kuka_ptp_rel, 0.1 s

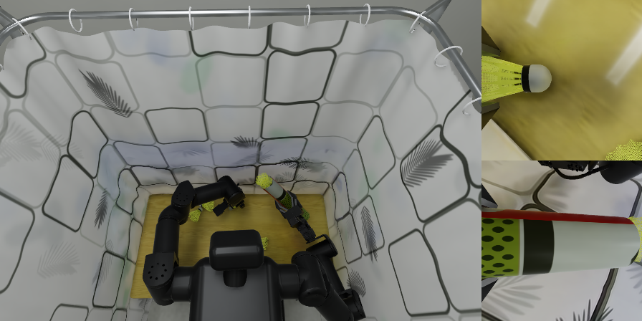R joints 23 -32 2 -106 1 -24 7, 419 -224 216, 88 48 6, 39 -78 49, 66. L joints -76 7 -105 -64 -91 -52 -17, 480 -11 26, 27 -13 -95, 79 59 14, 48. Camera -120 -19 1436, 52 0 -85, -2 -100 -1

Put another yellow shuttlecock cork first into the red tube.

R: GRIP(24.1)
L: PTP_REL {A1 -0.18, A2 0.42, A3 0.23, A4 -0.75, A5 0.34, A6 -0.09, A7 -0.53}
L: GRIP(27.2)
